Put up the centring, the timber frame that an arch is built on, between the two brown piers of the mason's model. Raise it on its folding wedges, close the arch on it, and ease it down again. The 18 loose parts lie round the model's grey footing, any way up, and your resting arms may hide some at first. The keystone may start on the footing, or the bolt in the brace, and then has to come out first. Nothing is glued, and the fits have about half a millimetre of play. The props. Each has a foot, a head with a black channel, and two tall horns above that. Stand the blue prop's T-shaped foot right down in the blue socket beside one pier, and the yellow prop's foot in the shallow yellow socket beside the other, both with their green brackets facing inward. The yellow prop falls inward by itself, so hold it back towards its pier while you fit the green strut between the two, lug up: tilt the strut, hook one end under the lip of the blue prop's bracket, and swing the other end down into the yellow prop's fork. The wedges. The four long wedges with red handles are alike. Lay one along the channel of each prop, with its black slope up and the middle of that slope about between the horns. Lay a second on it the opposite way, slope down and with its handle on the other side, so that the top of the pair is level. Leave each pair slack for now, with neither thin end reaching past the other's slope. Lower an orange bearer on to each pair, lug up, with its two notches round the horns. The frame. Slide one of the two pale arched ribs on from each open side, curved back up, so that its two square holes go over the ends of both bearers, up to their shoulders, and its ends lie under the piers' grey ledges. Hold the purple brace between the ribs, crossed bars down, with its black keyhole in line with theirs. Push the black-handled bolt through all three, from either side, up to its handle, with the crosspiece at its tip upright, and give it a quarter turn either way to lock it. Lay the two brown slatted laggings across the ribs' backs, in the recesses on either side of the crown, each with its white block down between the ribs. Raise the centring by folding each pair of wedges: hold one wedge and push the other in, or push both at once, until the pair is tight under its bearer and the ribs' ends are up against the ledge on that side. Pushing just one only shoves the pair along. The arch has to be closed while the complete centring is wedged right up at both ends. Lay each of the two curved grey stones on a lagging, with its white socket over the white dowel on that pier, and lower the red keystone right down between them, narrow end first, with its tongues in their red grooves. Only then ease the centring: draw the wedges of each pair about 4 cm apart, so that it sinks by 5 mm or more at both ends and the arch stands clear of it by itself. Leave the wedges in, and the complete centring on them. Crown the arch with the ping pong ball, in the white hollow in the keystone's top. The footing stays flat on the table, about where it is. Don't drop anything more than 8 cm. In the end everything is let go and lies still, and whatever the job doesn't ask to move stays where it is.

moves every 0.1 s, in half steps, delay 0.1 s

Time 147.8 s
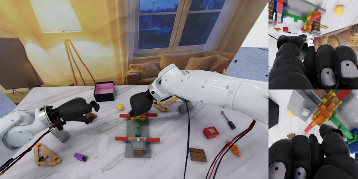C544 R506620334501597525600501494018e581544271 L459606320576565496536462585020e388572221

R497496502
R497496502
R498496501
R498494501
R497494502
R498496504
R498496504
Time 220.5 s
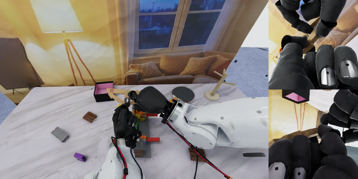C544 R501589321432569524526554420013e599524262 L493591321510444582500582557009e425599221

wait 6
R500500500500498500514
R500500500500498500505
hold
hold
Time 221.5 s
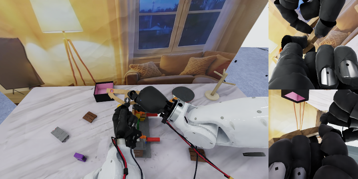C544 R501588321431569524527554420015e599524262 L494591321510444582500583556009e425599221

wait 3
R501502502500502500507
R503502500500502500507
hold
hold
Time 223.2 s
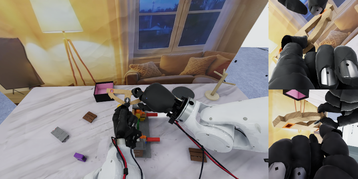C544 R505580316432569524526554420017e605519256 L494591321510444582500583556009e425599221

hold
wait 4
R524506500499498498500
R550512501496498498500
R569522510495500496500
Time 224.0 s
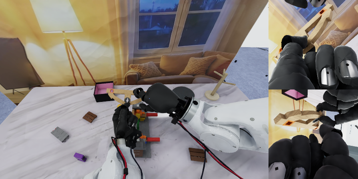C544 R508580315431569522528553420017e607518253 L494591321510444582500583556009e425599221

R570526509495500493500
R563522509497502495500
R562524508498500497500
R566530507497500495500
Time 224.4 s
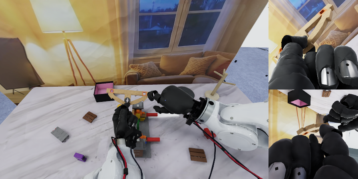C544 R521585315433572519530550419017e612518248 L494591321510444582500583556009e425599221

R566534510495502496500
R562534508495500496500e516518481
R565538505497500495500e514520482 Le506504491
R562536508497500495500 Le507504490
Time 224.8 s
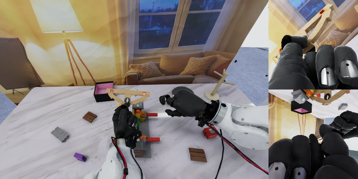C544 R535592316435575515533546417017e615521244 L494591321510444582500582557009e426599221

R561540506
R563544506495500496500
R550538504495502496500
R542532504498500497500
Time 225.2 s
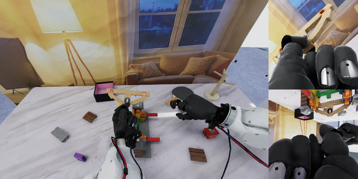C544 R545599316436576513535543417017e616523244 L493591321510444582500583556009e426599220

R541534503498498497500
R541536505
R531530502498500497500
R518518502 L516478501511504505495
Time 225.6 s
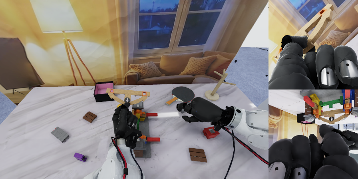C544 R552605317438577511536541416017e615525245 L493591321510444582500583556009e426599220

R507506503 L532456504523508511495
L542446504526510513495
Re504506495 L544446500526510513495
Re504506495 L532462500519508509495
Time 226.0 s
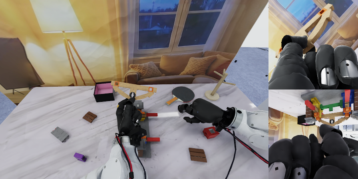C544 R553606317438578510537540416017e615526245 L500582321519433572498573569009e427599223

L533464498520508511495
L541454495526510513495
L531466495519508509495
L531466492520506511495
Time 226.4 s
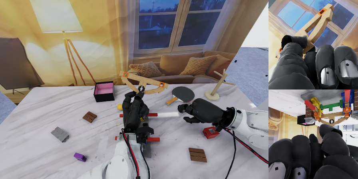C544 R553606317438578510537540416017e616527244 L507574321528424559497561580009e429598228

L542456487526510513495
L532470490519508509495
L531472488520506511495
L545462480526510513495
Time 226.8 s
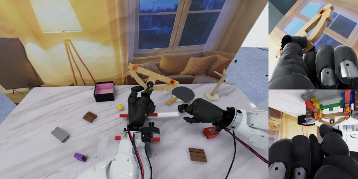C544 R553606317438578511537540416017e616527244 L514567318538419545497547588009e430597231

L531472488517508507495
L528476485519508509495
L543468474528510515495
L550466470530512518495
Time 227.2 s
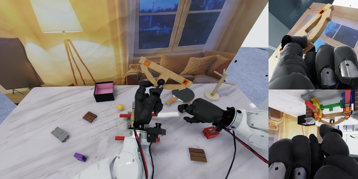C544 R554606317438578511537540416018e616527244 L521560314547416528500532595009e431595235

L550468467530512518495
L547474466532512517495
L548480464532512517495
L545484463530512518495
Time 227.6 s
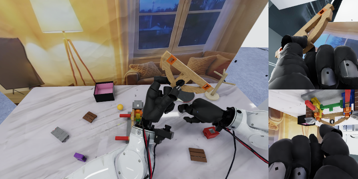C544 R554606317438578511537540416018e616527244 L533553306560420501506507600009e432593241

L544488462530512518495
L542492463532512517495
L541496461530512518495
L539502462530510518495
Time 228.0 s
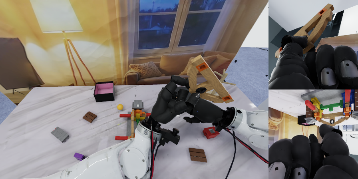C544 R554606317438578511537540416018e616527244 L541552298568429481515488598009e432590245

L537506462531510520495
L535512463531512520495
L532514462530512518495
L530522466528510519495
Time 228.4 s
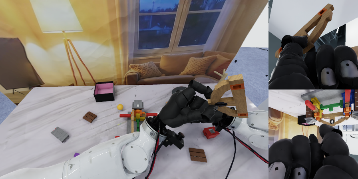C544 R554606317438578511537540416018e616527244 L549553290575446461525469592009e433587250

L527524466529510521495
L524528471529510521495
L520530473531510520495
L517536476529510521495
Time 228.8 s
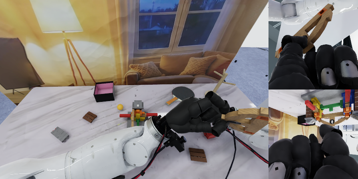C544 R554606317438578511537540416018e616527244 L554559282578468446538455581009e433584254

L517538478529510521495
L512542482529508521495
L510542486529508521495
L505546489529510521495
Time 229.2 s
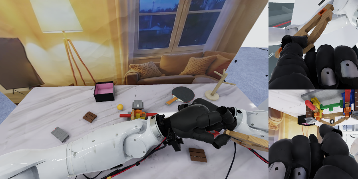C544 R554606317438578511537540416018e616527244 L558567277577493436551445567009e433580258

L501548494529508521495
L499550498528508522495
L496550501528508522495e497464527
L491552509529506524495e495462528
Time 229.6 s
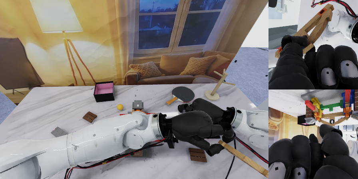C544 R554606317438578511537540416018e616527244 L558578275571519432563441550009e433575262

L488554511531506522495
L484554516531506522495
L482554520529506524495
L478550528529506524495
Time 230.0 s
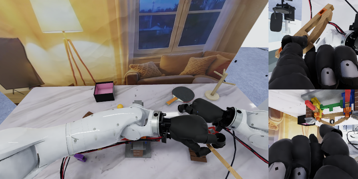C544 R554606317438578511537540416018e616527244 L556589276562545436575444534009e433569267

L473550531527506525495e497458524
L469548536529504524495e497454524
L467548540529504524495
L464544545529504524495
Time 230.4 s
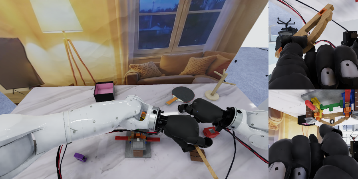C544 R554606317438578511537540416018e616527244 L550601283548570447587453518008e433561271

L461542549529504524495
L476522532515502514495
L474520533515502514495e502466513
L464528543524502520495e502456516
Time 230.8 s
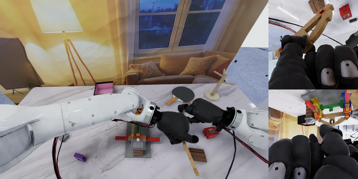C544 R554606317438578511537540416018e616527244 L545607290539581457592462510008e433556273

L471520538519502516495
L471516538516502513495
L463522548521502519495
L470514541516500516495
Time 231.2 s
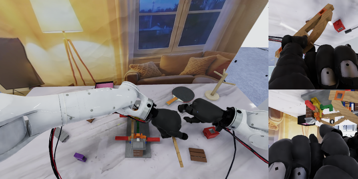C544 R554606317438578511537540416018e616527244 L538613299525592471597474502008e433549275

L468508542518500514495e503462510
L459512549522502517495e503456510
L463508548519502516495
L463506548519500516495
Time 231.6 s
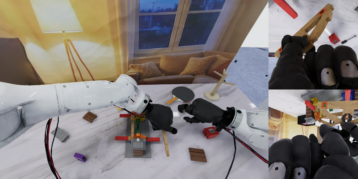C544 R554606317438578511537540416018e616527244 L532615307516597481599483499008e433544276

L461504549519502516495
L462502547518500514495
L468504538514500512495
L474506529510500510495e508472504
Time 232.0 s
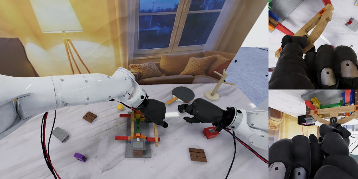C544 R554606317438578511537540416018e616527244 L525616316505600494600494497008e433539277

L476506525507498507495e508474504
L481504521507500507495
L488502514
L492506506
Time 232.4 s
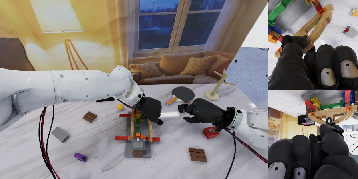C544 R554606317438578511537540416018e616527244 L521618320500600499600500497008e434536278

L491510501
L491514501
L490514503
L488514504
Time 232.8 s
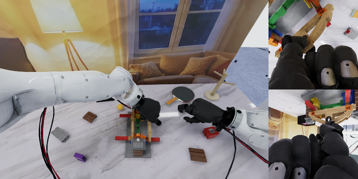C544 R554606317438578511537540416018e616527244 L520620320500600500600500496008e434536278

L490510503e503492500
L492506503e503490500
L497500502
hold
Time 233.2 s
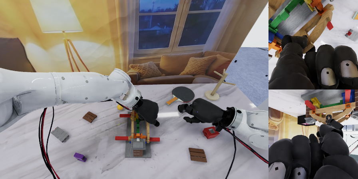C544 R554606317438578511537540416018e616527244 L518621320500600499600500497008e435536278

hold
L500496500
L501494502499498498495
L497498500
L491500501
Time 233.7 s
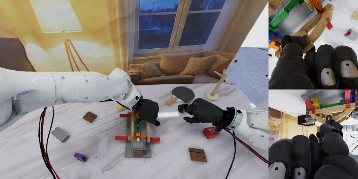C544 R554606317438578511537540416018e616527244 L518621321500600499600500497008e434536278

L488502501
L487502502
L484500502
L481500501
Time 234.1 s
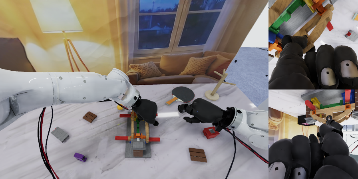C544 R554606317438578511537540416018e616527244 L516621321501600499600499497008e433536277

L486500500
L486500500
L484500502
L484500502
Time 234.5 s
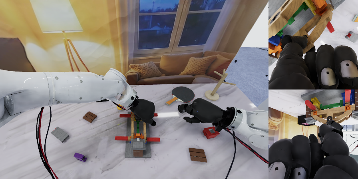C544 R554606317438578511537540416018e616527244 L514621321501600499600499497008e431535277

L491500501e497488500
Le501490502
hold
hold
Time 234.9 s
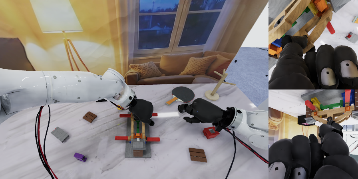C544 R554606317438578511537540416018e616527244 L513621321501600499600499498008e431534277

hold
L497500500500500500514
hold
L498500501500500500496
L498500501500500500493
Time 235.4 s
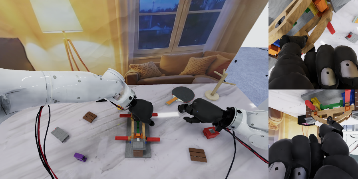C544 R554606317438578511537540416018e616527244 L512621321501600499600499497013e431534277

hold
hold
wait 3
L500500500500500500509
L500500500500500500509
